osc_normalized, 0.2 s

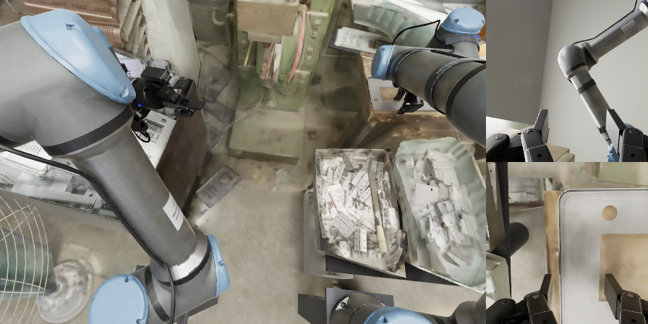R 658 -417 12, 0 0 -100, 100 6 0, 52. L 415 169 317, -29 -88 38, -12 -36 -93, 57. Camera 72 -2 761, 41 10 -91, 11 -99 -6

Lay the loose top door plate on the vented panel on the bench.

[0.007, 0.000, 0.014, 0.000, 0.000, 0.000, -0.20, 0.000, 0.000, 0.000, 0.000, 0.000, 0.000, -0.29]
